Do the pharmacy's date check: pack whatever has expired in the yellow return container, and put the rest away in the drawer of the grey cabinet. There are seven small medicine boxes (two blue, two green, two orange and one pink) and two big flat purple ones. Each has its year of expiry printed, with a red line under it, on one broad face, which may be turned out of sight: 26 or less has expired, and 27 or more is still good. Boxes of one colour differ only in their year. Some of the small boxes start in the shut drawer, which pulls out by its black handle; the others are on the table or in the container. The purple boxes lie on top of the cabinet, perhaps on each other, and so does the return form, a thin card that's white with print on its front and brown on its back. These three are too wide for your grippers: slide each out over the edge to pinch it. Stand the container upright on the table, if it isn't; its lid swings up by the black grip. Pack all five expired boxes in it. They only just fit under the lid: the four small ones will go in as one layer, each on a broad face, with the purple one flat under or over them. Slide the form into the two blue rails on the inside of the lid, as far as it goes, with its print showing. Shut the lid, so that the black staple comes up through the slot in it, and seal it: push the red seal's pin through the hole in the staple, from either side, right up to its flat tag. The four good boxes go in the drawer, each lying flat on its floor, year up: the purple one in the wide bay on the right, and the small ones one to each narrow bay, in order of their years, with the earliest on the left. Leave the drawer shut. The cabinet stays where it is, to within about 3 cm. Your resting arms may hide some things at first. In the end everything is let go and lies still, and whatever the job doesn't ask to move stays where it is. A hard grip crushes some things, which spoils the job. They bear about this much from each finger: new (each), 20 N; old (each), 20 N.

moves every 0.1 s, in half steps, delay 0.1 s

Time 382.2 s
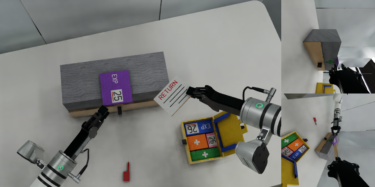C570 R528673312429555544447417519003e627597257 L476693307559500581500400500026e428646216

R530500491491484484500
R530500491491484484500
R530498493491482484500
R530498493491482484500
R528498491491482484500
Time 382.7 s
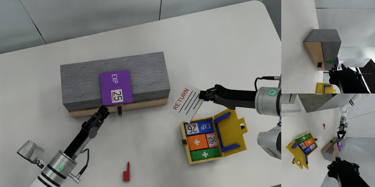C570 R535674309432568527434427517003e624585260 L476693307559500581500400500026e428646216

R528500491489482484500
R524500492491482484500
R524500492491482484500
R526500488489480482500
R521498494490482486500
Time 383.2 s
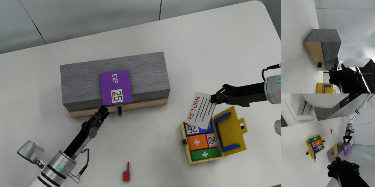C570 R541674307439579510422438513003e620579264 L476693307559500581500400500026e428646216

R520500491489480484500
R523504486487478481500
R512500492492484488500
R514502492490484488500
R520504489489480484500
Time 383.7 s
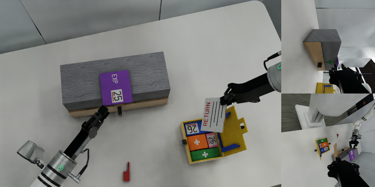C570 R547674305450586494413450505003e614578270 L476693307559500581500400500026e428646216

R512502490490482486500
R512502490490484486500
R516502491490484486500
R514502490490484488500
R510504492493488491500
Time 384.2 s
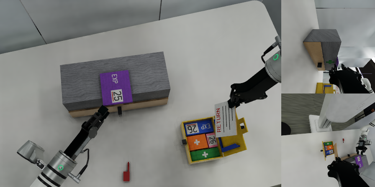C570 R552675303463591479408462496003e606580277 L476693307559500581500400500026e428646216

R507504493493488491500
R511504496493490491500e481522515
R509504495495490493500e486524512
R512508492493492493500
R513506494493492493500
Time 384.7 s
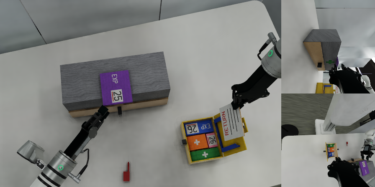C570 R555675303472592472406468490003e600583281 L476693307559500581500400500026e428646216

R505502495497492495500
R507504495499496496500
R509506497498498498500
R508506499496496497500
R508508499
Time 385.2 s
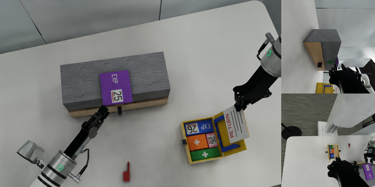C570 R556676302477592468405471486003e597585282 L476693307559500581500400500026e428646216

R505506497499496496500
R509506497
R508506499498498498500
R510508500496498497500e493516503
R507506497
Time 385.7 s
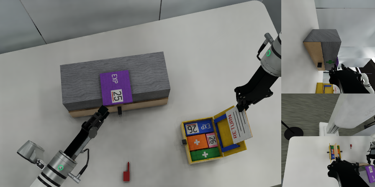C570 R558678302480592466405473484003e595586283 L476693307559500581500400500026e428646216

R503504494
R504502499
hold
hold
hold
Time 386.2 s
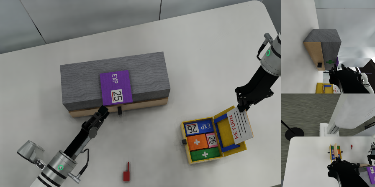C570 R559678302480592465405474484003e596588283 L476693307559500581500400500026e428646216

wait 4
R506502499504500503500
R512504500505502505500
R519502505507504507500
R517502505509504508500
R519502505509504508500
R519500505507504507500
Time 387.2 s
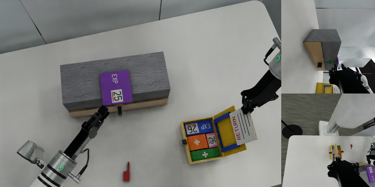C570 R562679301475592470406469483003e602587280 L476693307559500581500400500026e428646216

R520502503507504505500
R515502505507504507500
R511500506505504505500
R504504503
R498508502
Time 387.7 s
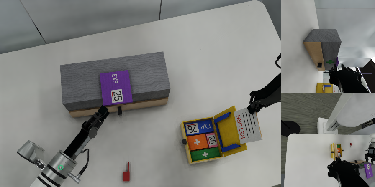C570 R565680301470592475408465484003e608586276 L476693307559500581500400500026e428646216

R500508502
R498508500
R498508500
R498510500
R498506500
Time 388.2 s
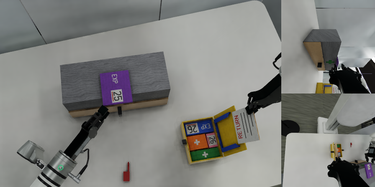C570 R564682302469592475408465484003e608587276 L476693307559500581500400500026e428646216

R500504498
R503502496
R502504498
R500506502
R498508502
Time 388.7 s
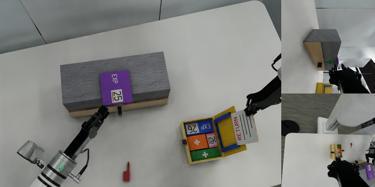C570 R564683301469592475408465484003e609587276 L476693307559500581500400500026e428646216

R498508500
R500508500
R498510500
R498510500
R500508500
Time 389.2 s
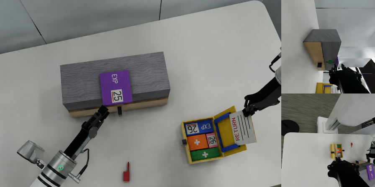C570 R563685301469592475408465484003e608588277 L476693307559500581500400500026e428646216

R500504500
hold
hold
hold
R500506502496498501500
R497510504492498501500
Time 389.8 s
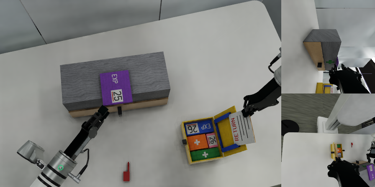C570 R563685301469592475408465484003e608589277 L476693307559500581500400500026e428646216

R494508499494498501500
R490506498494496501500
R495506503494498501500
R492506501494496501500
R494506499
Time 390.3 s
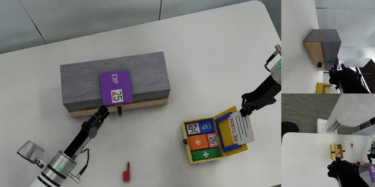C570 R563688302469590469408463485003e602594280 L476693307559500581500400500026e428646216

R494506499
R498506502498498500500
R496506501496498501500
R494506499
R494506499
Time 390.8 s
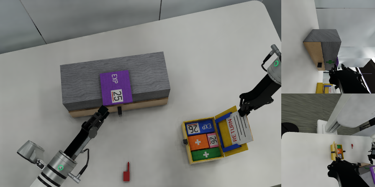C570 R562689302469589466408463485003e598597282 L476693307559500581500400500026e428646216

R496506501
R496506501498498500500
R496506501
R494506499
R496504499498498502500
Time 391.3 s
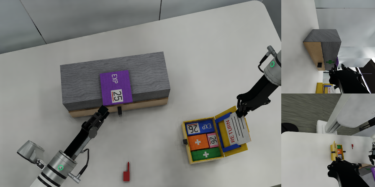C570 R561691302470588465409463485003e596599283 L476693307559500581500400500026e428646216

R498502502500500502514
R494500499500500500510
R500498502500500500506
R501498504
hold
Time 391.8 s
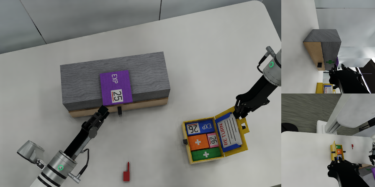C570 R561692302469588464409462485013e595600283 L476693307559500581500400500026e428646216

hold
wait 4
L502500511
L507500519
L508498522
L506498513502502500500
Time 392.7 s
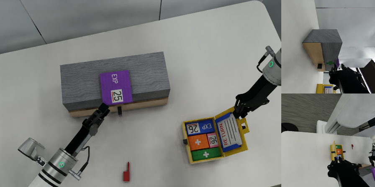C570 R561692302469588464409462484013e594600283 L476693309559501581500400501026e430646218

L506498511
L510498510
L512498510
L508500512
L506498511
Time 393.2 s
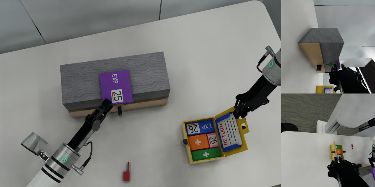C570 R561692302469588464409462484013e594600283 L478693312559500580500400500026e433646220

L505498509
L503500505500500500494
L502498502500500500494
L500498502500500500488
L498498502500498500489
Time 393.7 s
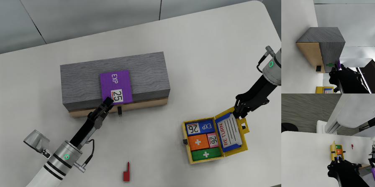C570 R561692302469588464409462484013e594600283 L479693313560500580500400500018e434647221

L498500500500498500490
L498500500500500500494
hold
hold
hold
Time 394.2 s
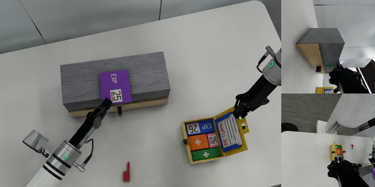C570 R561692302469588464409462484013e594600283 L478693313559500581500400500007e432646221

hold
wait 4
L508484491498500500500
L515466484494500499500
L519466475486498498500
L529474471480496499500
